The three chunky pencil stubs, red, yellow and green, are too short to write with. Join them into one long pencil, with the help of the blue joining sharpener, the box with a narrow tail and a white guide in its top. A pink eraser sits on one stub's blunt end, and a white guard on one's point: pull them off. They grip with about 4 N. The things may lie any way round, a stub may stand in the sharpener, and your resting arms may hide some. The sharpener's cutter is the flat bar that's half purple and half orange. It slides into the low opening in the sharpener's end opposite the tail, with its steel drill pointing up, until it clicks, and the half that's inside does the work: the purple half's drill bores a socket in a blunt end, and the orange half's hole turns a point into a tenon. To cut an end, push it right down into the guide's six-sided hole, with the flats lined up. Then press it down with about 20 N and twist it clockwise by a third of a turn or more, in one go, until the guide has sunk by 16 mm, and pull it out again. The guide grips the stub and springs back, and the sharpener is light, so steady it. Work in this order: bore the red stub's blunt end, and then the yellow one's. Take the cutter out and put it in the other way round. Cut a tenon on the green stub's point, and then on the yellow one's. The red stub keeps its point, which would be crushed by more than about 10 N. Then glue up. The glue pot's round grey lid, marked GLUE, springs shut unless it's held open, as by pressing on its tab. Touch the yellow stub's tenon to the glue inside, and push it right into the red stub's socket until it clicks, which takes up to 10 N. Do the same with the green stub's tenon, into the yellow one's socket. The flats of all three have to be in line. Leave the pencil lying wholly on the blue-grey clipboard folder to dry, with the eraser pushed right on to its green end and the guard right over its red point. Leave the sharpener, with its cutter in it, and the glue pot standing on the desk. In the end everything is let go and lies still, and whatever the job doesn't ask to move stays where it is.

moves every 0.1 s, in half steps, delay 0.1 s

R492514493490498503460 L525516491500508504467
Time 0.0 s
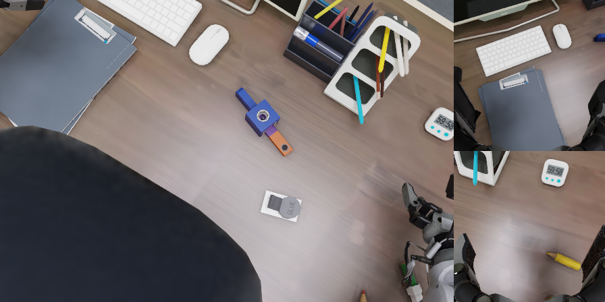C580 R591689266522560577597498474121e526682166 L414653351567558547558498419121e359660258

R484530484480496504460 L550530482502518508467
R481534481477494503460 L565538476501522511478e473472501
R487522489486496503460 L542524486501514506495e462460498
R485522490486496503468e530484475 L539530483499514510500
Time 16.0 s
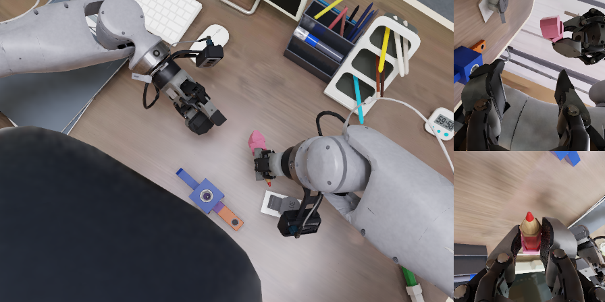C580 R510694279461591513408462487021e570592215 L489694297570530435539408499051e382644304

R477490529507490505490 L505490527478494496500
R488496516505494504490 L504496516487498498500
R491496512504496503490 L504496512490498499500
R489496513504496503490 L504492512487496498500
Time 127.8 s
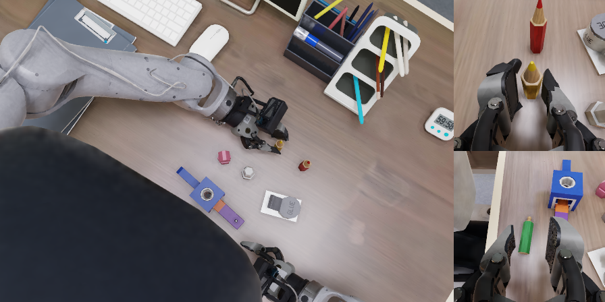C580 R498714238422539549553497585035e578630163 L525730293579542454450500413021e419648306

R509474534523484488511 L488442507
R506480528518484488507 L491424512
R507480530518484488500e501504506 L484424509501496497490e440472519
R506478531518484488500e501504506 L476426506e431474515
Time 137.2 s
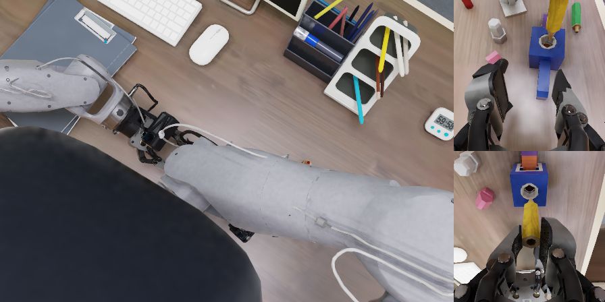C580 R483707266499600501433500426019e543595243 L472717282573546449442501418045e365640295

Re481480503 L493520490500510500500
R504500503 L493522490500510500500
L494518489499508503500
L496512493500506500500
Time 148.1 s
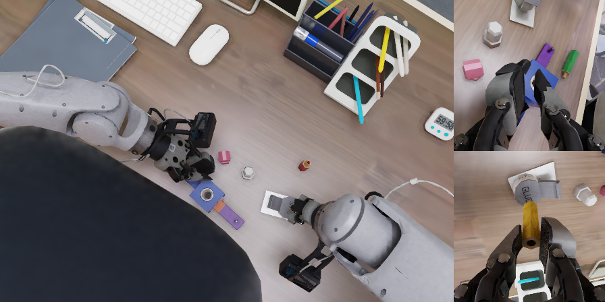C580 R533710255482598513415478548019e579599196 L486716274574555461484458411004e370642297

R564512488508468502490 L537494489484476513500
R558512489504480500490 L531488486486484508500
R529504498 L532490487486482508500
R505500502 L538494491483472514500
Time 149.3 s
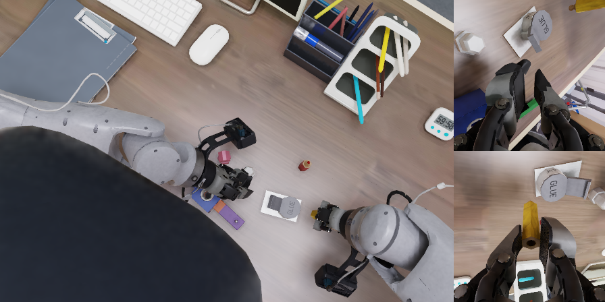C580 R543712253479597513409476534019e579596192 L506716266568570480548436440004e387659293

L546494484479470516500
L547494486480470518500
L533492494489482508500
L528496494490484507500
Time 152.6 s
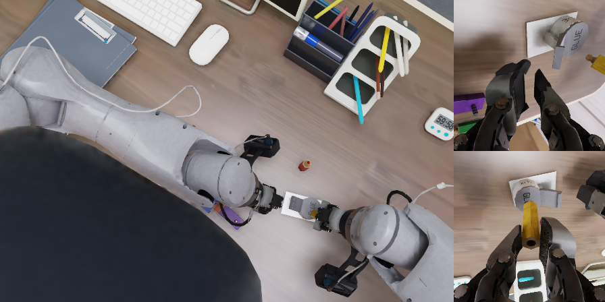C580 R543712253479597513409476533019e579596192 L520727261548587487584450478004e419654301

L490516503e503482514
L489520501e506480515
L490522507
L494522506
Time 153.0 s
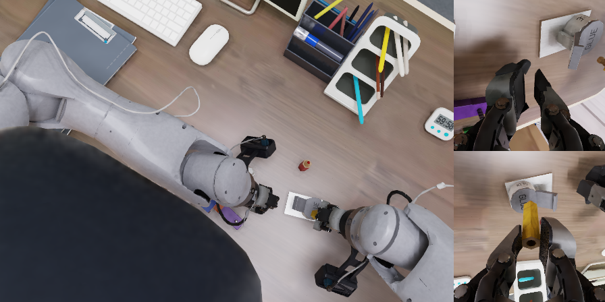C580 R543712253479597513409476533019e579596192 L518731261548587487584450478004e420652303

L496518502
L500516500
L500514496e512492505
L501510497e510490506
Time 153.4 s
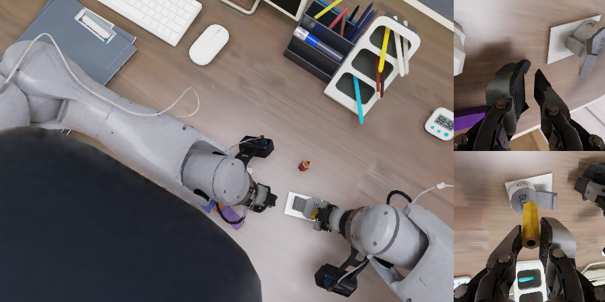C580 R543712253479597513409476533019e579596192 L518734262548587487584450478004e420652303

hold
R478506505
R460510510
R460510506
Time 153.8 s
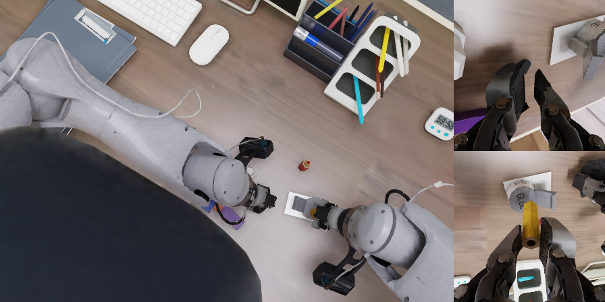C580 R541713254480597514409476534019e579597194 L518735261548587487584450478004e421651303

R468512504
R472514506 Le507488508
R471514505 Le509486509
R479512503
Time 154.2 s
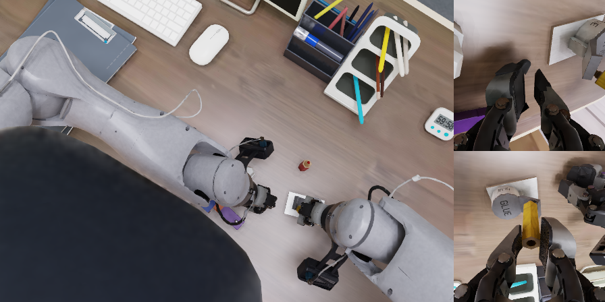C580 R535715256480597514409476534019e579599198 L518735261548587487584450478004e422651304

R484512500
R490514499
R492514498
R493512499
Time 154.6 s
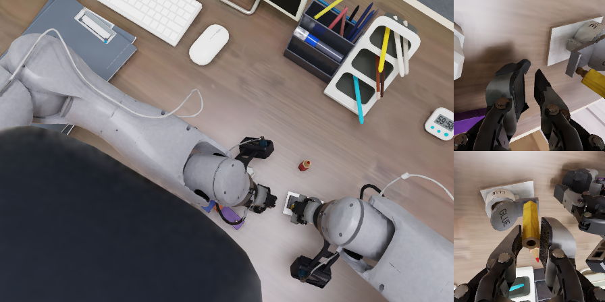C580 R533717256479597514409476533019e578600201 L518735261548587487584450478004e423650304

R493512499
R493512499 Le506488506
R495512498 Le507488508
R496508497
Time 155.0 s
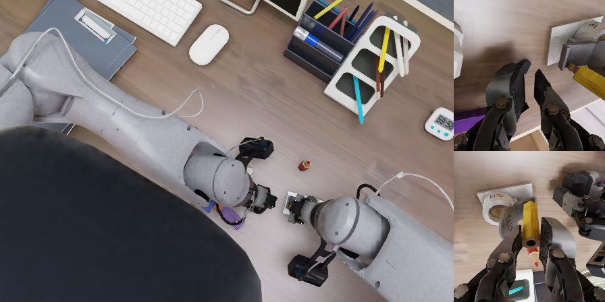C580 R532719257479597513409476533019e578602202 L518735261548587487584450478004e423649304

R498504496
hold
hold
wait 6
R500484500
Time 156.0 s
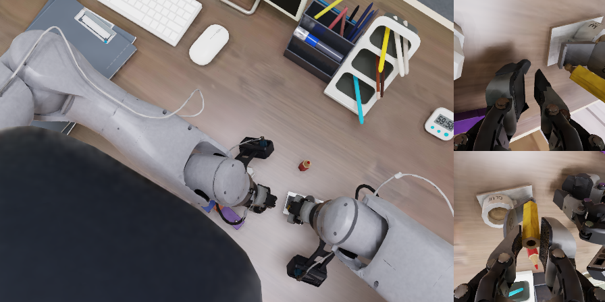C580 R532720256479597513409476533019e578602202 L518735261548587487584450478004e424648305

R500468500
R502458504 L500478500
R503458505 L500456500
R522462502 L504440500
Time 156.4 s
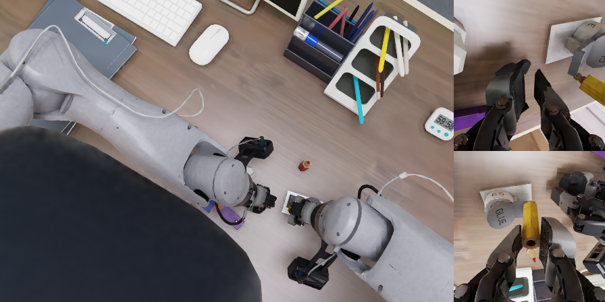C580 R531714255479597512409476534019e578599200 L518733261547587487584451478004e424648305

R543466499 L507440501
R564486497 L518452499502498499500
R575502496 L530464500504498500500
R569508492 L529474495505500502500e540474503
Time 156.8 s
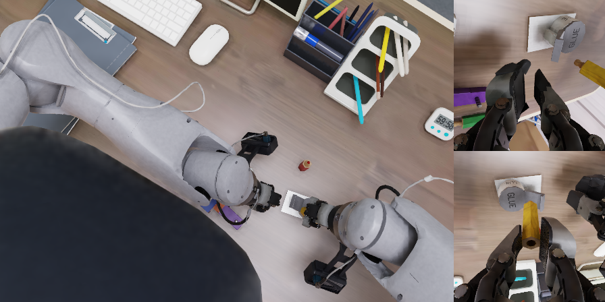C580 R539710254478597513409475533019e579596194 L519723262547587489585451478004e424645307

R564506492 L531484499507498501500e548470501
R558506494 L530494502510500501500
R554506495 L526500497506500503500
R544504497 L521500497505500502500
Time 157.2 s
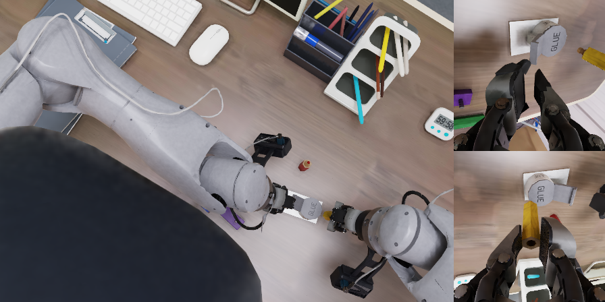C580 R551712252479597513409476533019e579596189 L525721261546588493585454476004e432641306

R531502499499502498490 L516498500e530476500
R517500502 L516498500503500501500e534470500
R506498503 L516500505506500503500
L519500501505500502500
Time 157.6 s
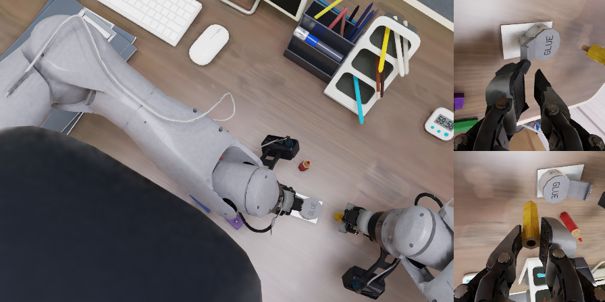C580 R556713252479597512409476534019e580596188 L529721261545589496586455475004e438638305

L515500499
L512498501503500501500e525478496
L512498501e528472496
L512498501505500502500
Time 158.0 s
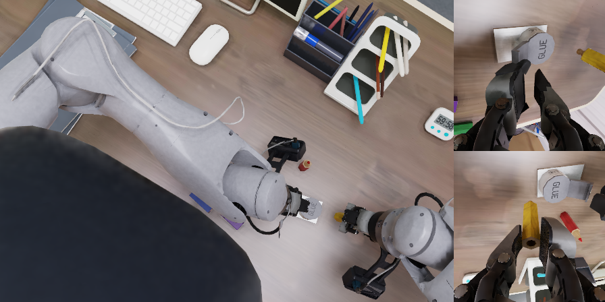C580 R556713252479597512409476534019e580596188 L532721260545589497586456475004e442636304

L510502501
L506500499
Le511486499
Le509486500
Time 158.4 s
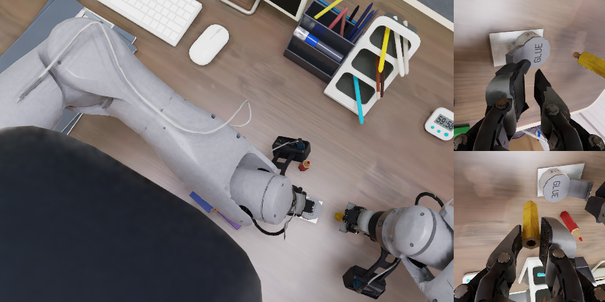C580 R556713252479597512409476534019e580596188 L533721261544590499587457475004e445634303

hold
hold
hold
L497514499500502500500
L496526500497504499500
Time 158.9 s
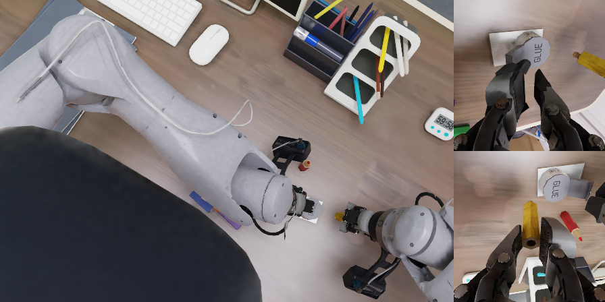C580 R556712252479597512409476534019e580596188 L533721261544590499586457474004e445633303

L494534501497506499500
L493534504498506501500
L491528505
L490520503
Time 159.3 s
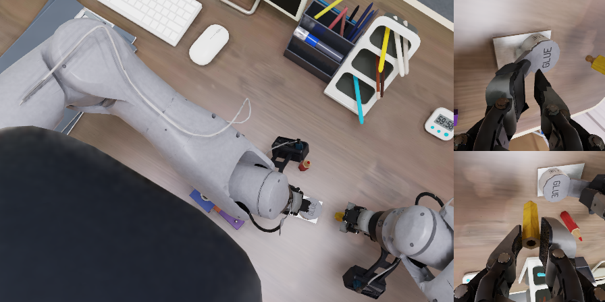C580 R556712252479597512409476534019e580596188 L533726261545589496585456472004e445634303

L488518502
L487518505
L487522505
L488526504
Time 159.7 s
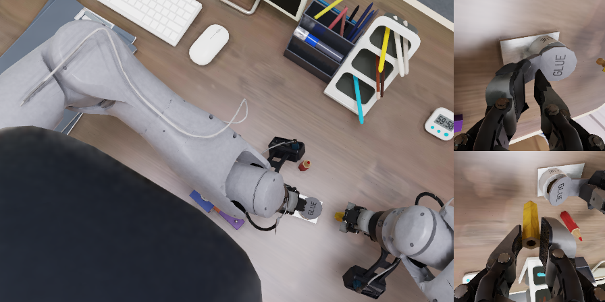C580 R556712252479597512409476534019e580596188 L531729261545589496585456471004e445635303

L490524503
L494522501
L497518499
L498518496
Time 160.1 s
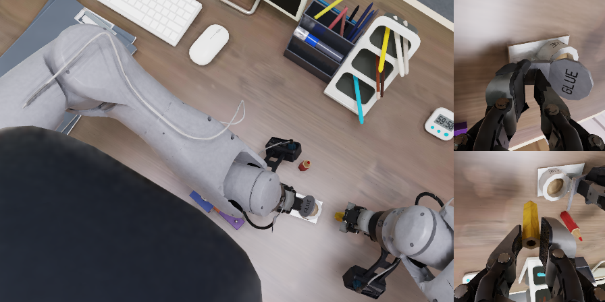C580 R556712252479597512409476534019e580596188 L530733262545589496585456471004e444637302

L498512496
L496508497
R478506505 L499502498
R457510509502500499490 L499502498
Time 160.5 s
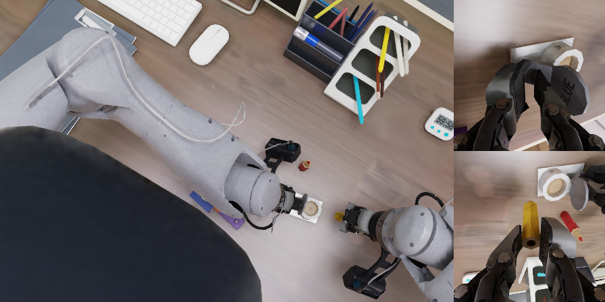C580 R555713252480597513409477534019e580596189 L530735262544590496585456471004e445637302

R460508506
R465510503
R470512507
R466514505502498499490
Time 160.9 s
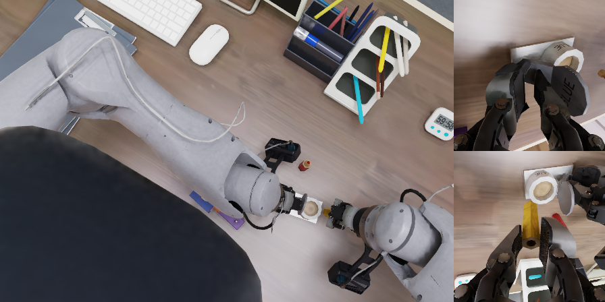C580 R549714254480597514409477534019e579597192 L530735262544590496585456471004e445638302

R474512503
R481512499
R488514499
R493514499
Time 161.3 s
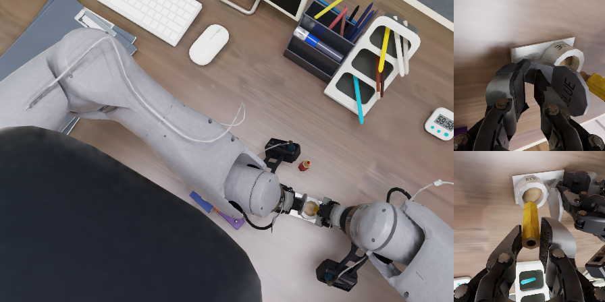C580 R545716255481597514409477533019e579598195 L530735262544590496585456471004e445638302

R496512500
R496512500
R496512500
R496512500
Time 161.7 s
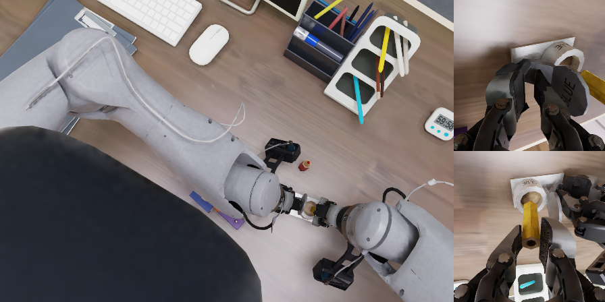C580 R544719255480597514409477533019e579600196 L530735262544590496585456471004e445638302

R496506500
hold
hold
hold
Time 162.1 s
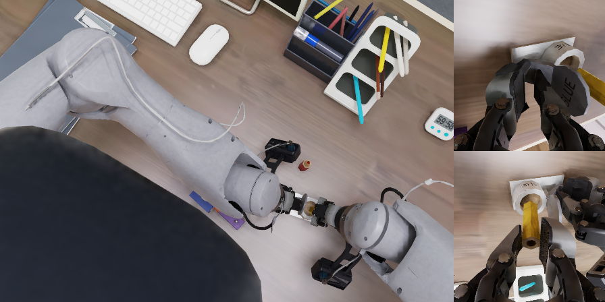C580 R544720255481597514409477533019e579600197 L530735262544590496585456471004e445638302

hold
R499504498
R500506500
R500506500
R501506502
R501506502
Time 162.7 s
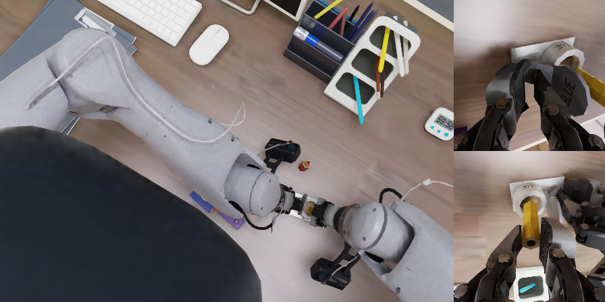C580 R543720255481597514409477533019e579601198 L530735262544590496585456471004e445638302

R501506502
R500506500
R500506500
R501506502
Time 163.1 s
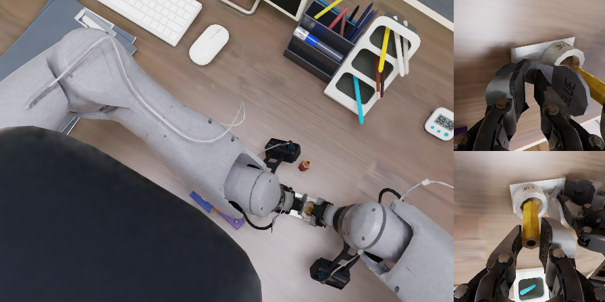C580 R543722255481597514409477533019e579602198 L530735262544590496585456471004e445638302

R503506501
R503506501
R500508500
R500500500
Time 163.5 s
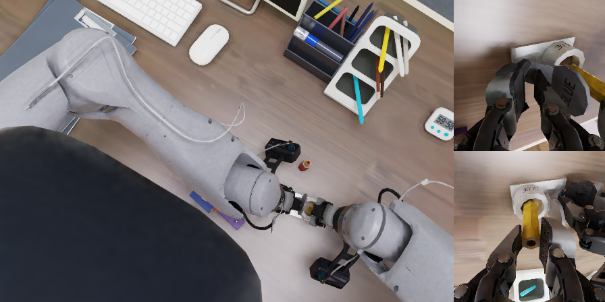C580 R543722255480597514409477533019e579602198 L530735262544590496585456471004e445638302

R500500500
R501498497
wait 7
R510472497
R518444495
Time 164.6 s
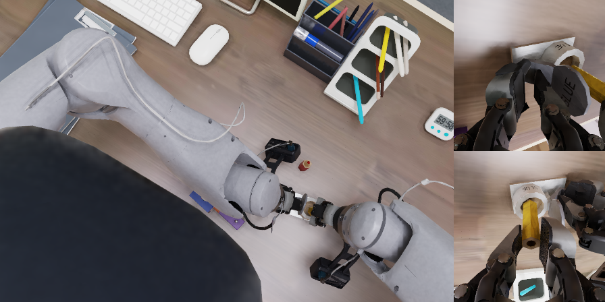C580 R543721255480597514409477533019e579601197 L530735262544590496585456471004e445638302

R524428498
R525428491507502505490
R525430484511502512490
R520450487509502509490
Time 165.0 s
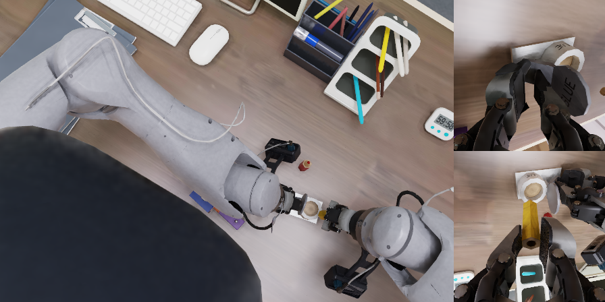C580 R547708252477596515409474532019e579595188 L530735262544590496585456471004e445638302

R512476498506502503490 L498488501
R501494502 L498478501
L505470502
L511470503
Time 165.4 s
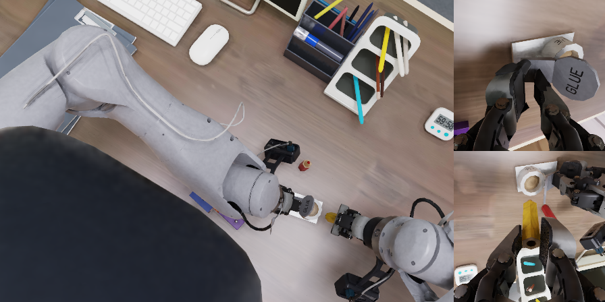C580 R549704251475595519410470532019e579594179 L529733261544590495585457471004e444637302

L516474500
L519478501
L514456501501500497540
L508432507503502496540
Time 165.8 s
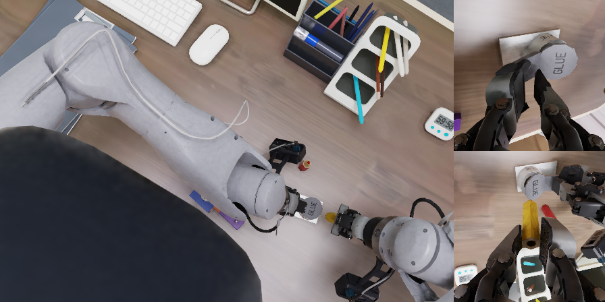C580 R549704251475595519410470532019e579594179 L532728260544590495585457471010e445634303

L505420509503504496530
L501434518508514489511
L500446525516524482500
L492468532519528481500
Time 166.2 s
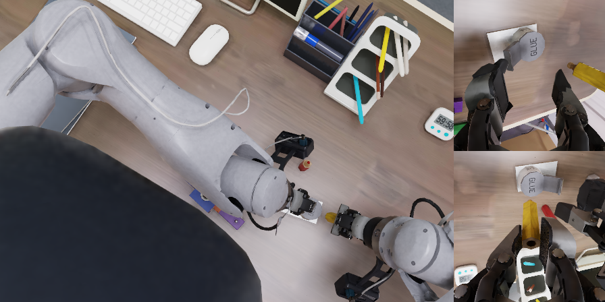C580 R549704251475595519410470532019e579594179 L532715262549587495580453463045e443627307

L493480529519528481500
L489492531520528482500
L491494530520528482500
L489498531518528483500
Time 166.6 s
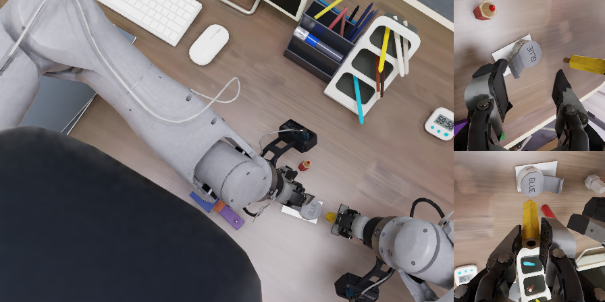C580 R549704251475595519410470532019e579594180 L531712267560580495563449441046e439620311

L489500531518528483500
L489502531519528481500
L489504531519528481500e478492510
L489504531518526483500
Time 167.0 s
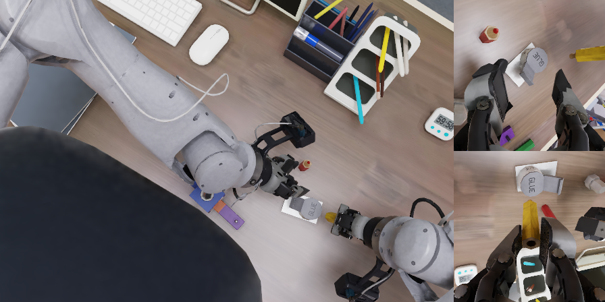C580 R549704251475595519410470532019e579594180 L530711271569572491541450424046e436616313

L492502532518526483500
L492502532518526483500
L492502536519526481500
L492502536519526481500
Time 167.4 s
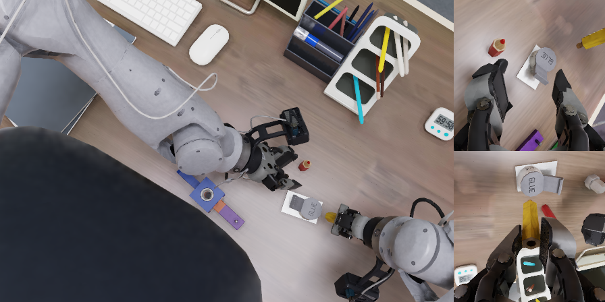C580 R549704251475595519410470532019e579594180 L528712275575564484518456412046e433614314

L492504536520526482500
L493502533520528482500e485506506
L493502533519528481500e484510504
L493504533517524482500
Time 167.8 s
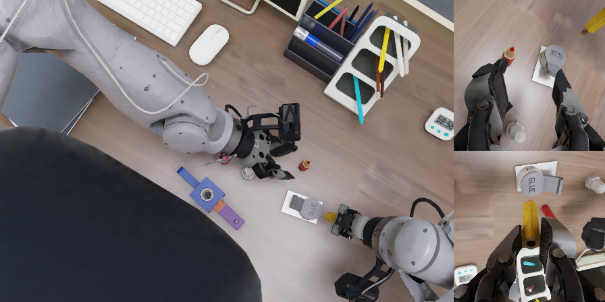C580 R549704251475595519410470532019e579594180 L527712281579556475493468406046e431614315

L494506531517526482500
L497508529517528482500
L497510529519526481500
L500512525519526481500
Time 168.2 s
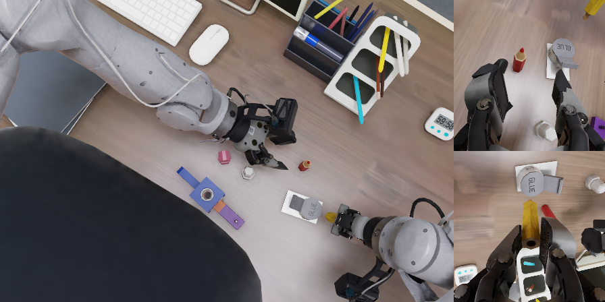C580 R549704251475595519410470532019e579594180 L526713285580548465470482406046e431616314

L503518521517528482500
L512522514512518489500e510536490
L515524506508508493500e509534491
L518516495502504495500
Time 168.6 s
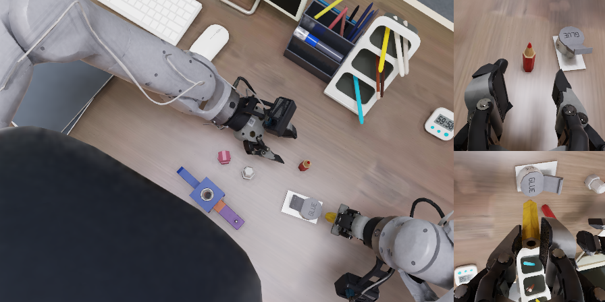C580 R549704251475595519410470532019e579594180 L527717289579544457454496411046e434622313

L514514497503504496500
L512510498
L511506499501502497500
L509506500
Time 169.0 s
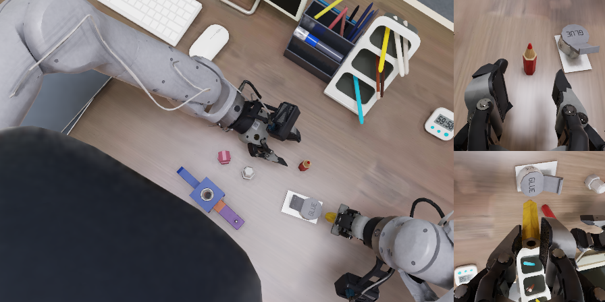C580 R549704251475595519410470532019e579594180 L529720288578544456452498412046e436626311

L510506501501502497500
L509504500
L509504500503502496500
L506502499
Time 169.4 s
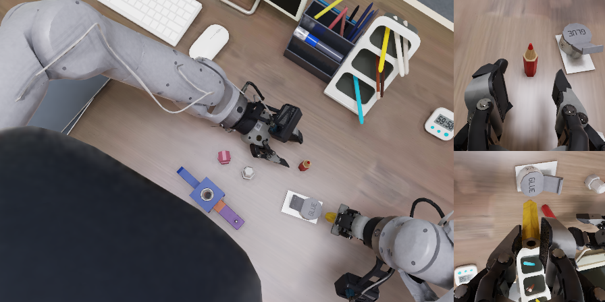C580 R549704251475595519410470532019e579594180 L531722287578543455450499413046e437628310

hold
L502496504
L502496504
L502496504
L502496504
L502496504
L502496504
L502498504
L502498504
hold
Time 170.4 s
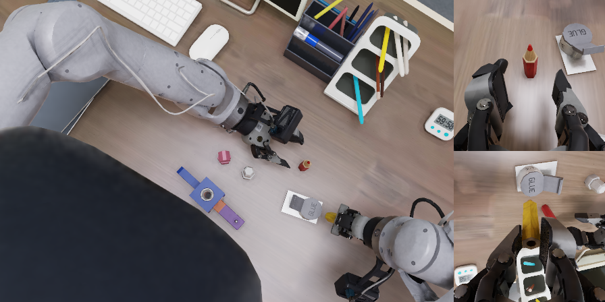C580 R549704251475595519410470532019e579594180 L531722287578543455450500413046e438629309

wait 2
L513510495
L526522488
L531530477
L531532477
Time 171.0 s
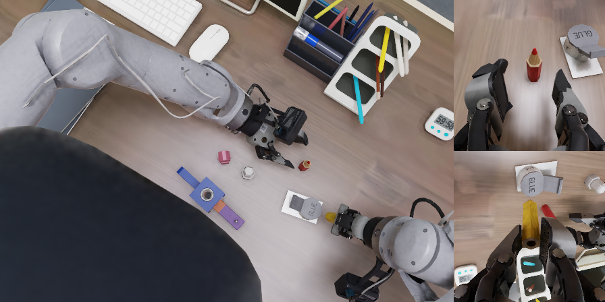C580 R549704251475595519410470532019e579594180 L534724286579542455450501413046e440632307

L530530479
L531530478
L519518485498500501460
L507508492498500501460
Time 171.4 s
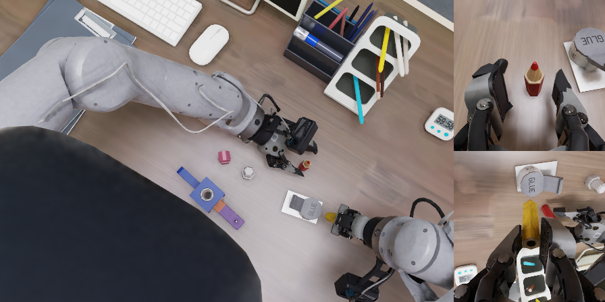C580 R549704251475595519410470532019e579594180 L540730283578542455450500413040e444638302

L500502500500500500467
L499502498500500500480
L498502496498500501480
L498502496498500501480
L499500498
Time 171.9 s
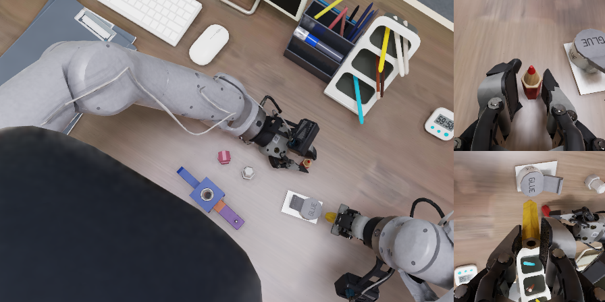C580 R549704251475595519410470532019e579594180 L540730283578542455450500413021e445638301

L497500499
L492470502
L487440505
L490422510e462438548
L494452506e472466529
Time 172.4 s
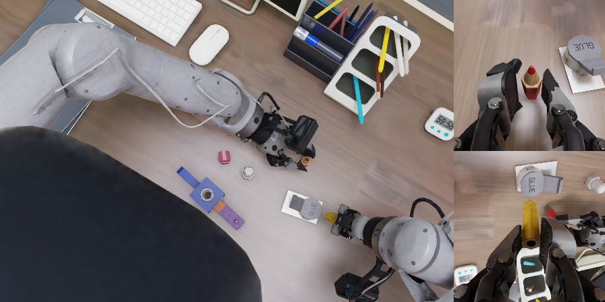C580 R549704251475595519410470532019e579594180 L538723283578543454450500414021e442632306

L485454506499498498490
L470446503500496500490
L464436508
L451448506498494501490
